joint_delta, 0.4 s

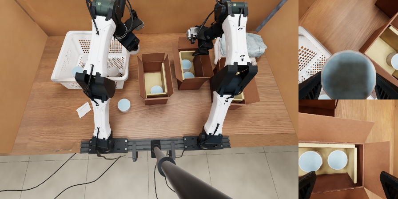R joints -4 132 142 -90 -25 -96, 469 -209 206, 19 40 -90, 98 3 22, 90. L joints -12 132 152 -92 12 35, 461 109 240, 25 -27 -93, -76 -65 -2, 72. Camera -27 33 790, 34 -1 -94, -3 -100 0

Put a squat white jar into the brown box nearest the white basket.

R500500500500500500501 L430421433522568655459
